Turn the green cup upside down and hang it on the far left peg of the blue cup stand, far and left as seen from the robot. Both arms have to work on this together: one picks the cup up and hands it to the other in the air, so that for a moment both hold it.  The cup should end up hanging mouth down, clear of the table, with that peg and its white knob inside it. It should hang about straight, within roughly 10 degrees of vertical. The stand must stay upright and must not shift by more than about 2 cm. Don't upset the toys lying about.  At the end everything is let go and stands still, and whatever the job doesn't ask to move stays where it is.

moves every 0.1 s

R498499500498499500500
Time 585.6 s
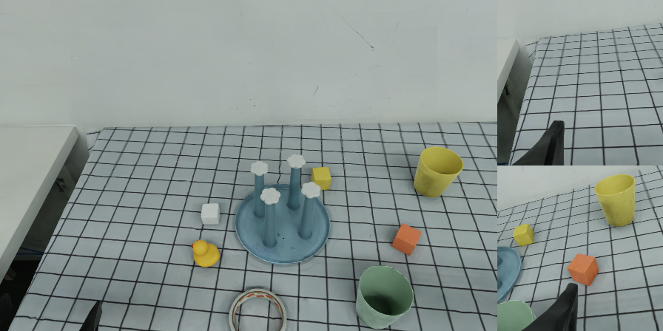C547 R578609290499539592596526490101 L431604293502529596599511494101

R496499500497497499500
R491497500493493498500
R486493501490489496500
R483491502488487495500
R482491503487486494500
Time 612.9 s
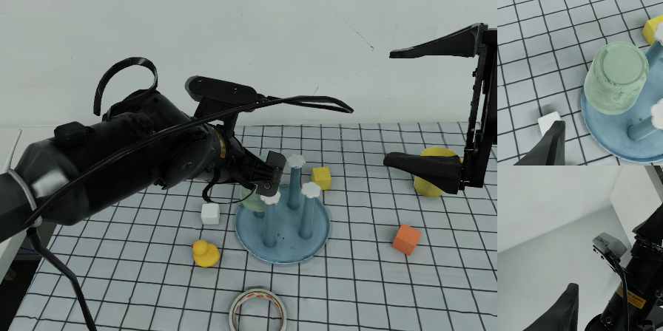C547 R530557322411522539505591458100 L486595339523577559593501463099

done
